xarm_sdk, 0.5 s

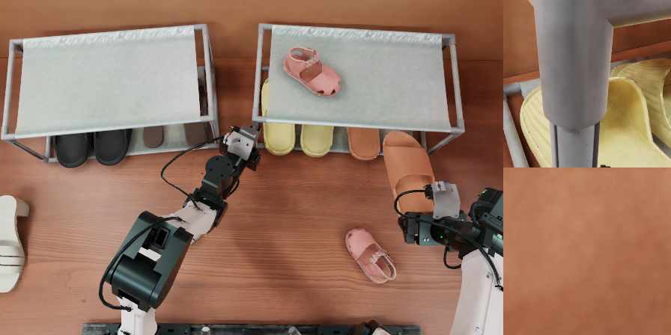R 271 -374 133, 34 11 -93, 6 -99 -9, 82. L 495 0 125, 87 -47 -14, -47 -88 0, 12. Camera 152 6 969, 28 0 -96, 1 -100 0
right.set_servo_cartesian([270.5, -374.4, 133.1, -174.2, -20.3, 1.3])
right.set_gripper_position(751)
left.set_servo_cartesian([495.1, 0.4, 124.7, 179.9, -82.1, -28.0])
left.set_gripper_position(106)

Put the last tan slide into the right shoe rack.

right.set_servo_cartesian([317.9, -382.1, 112.6, -180.0, -8.7, -4.8])
right.set_gripper_position(545)
left.set_servo_cartesian([495.2, 0.4, 124.8, 179.2, -82.1, -27.4])
left.set_gripper_position(0)
